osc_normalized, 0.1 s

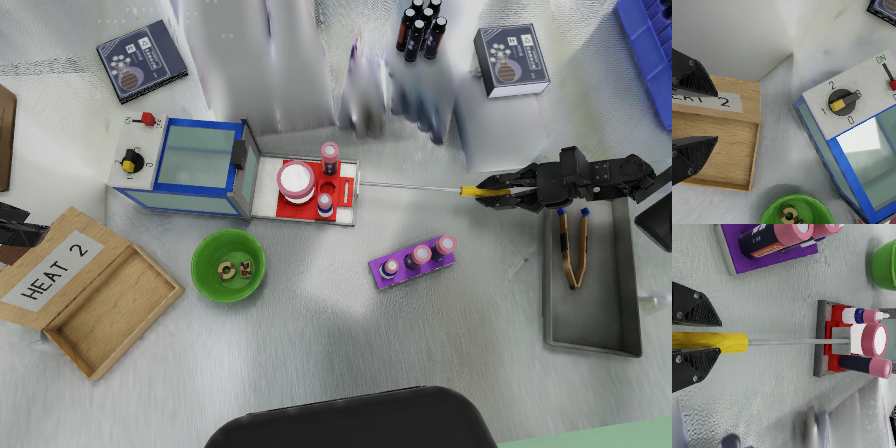R 438 -322 82, 15 74 -65, 99 -14 7, 20. L 350 444 284, 15 -5 -99, -58 -81 -5, 38. Camera 176 -2 830, 27 -1 -96, -5 -100 0

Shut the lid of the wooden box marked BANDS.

[0.000, 0.000, 0.000, 0.000, 0.000, 0.000, 1.00, -0.009, 0.075, -0.020, 0.001, 0.011, -0.045, 0.30]
